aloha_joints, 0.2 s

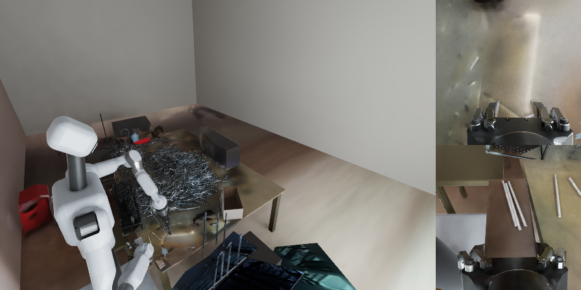R joints -66 49 -22 108 -13 -26 -38, 179 13 -13, 1 58 -81, 100 -1 1, 82. L joints -19 -67 95 -92 -135 21 -42, 418 57 18, 13 -6 -99, -40 -92 0, 54. Camera 32 -1006 1263, 55 71 -45, 79 -62 0
[-0.335, -1.175, 1.666, -1.601, -2.351, 0.370, -0.732, 0.62, -1.155, 0.851, -0.381, 1.889, -0.222, -0.454, -0.661, 0.93]

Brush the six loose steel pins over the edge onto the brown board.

[-0.324, -1.180, 1.671, -1.589, -2.344, 0.368, -0.724, 0.60, -1.155, 0.851, -0.381, 1.890, -0.222, -0.454, -0.661, 0.46]
